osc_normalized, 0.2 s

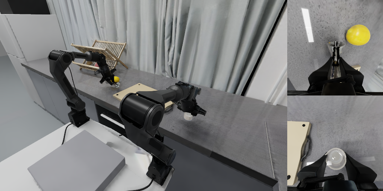R 264 -311 76, 57 -4 -82, -10 -99 -2, 45. L 310 304 58, 33 -4 -94, 94 0 33, 18. Camera -317 -421 499, 71 48 -51, 56 -83 0

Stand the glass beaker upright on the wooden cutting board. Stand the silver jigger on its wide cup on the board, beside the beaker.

[0.038, 0.093, 0.027, 0.000, -0.004, 0.079, 0.34, 0.045, -0.057, 0.038, 0.070, -0.140, -0.171, 0.93]
